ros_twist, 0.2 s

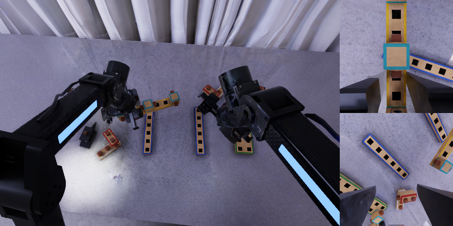R 369 -117 188, 30 17 -94, 62 71 33, 61. L 452 119 86, 19 -28 -94, -94 -31 -10, 31. Camera 150 -6 709, 42 3 -91, 2 -100 -2

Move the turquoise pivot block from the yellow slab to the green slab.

right_twist: {linear: {x: 0.049, y: 0.075, z: 0.009}, angular: {x: 0.23, y: 0.28, z: -0.27}}
right_gripper: {position: 0.060}
left_twist: {linear: {x: -0.044, y: -0.098, z: 0.034}, angular: {x: 0.03, y: -0.11, z: 0.05}}
left_gripper: {position: 0.017}
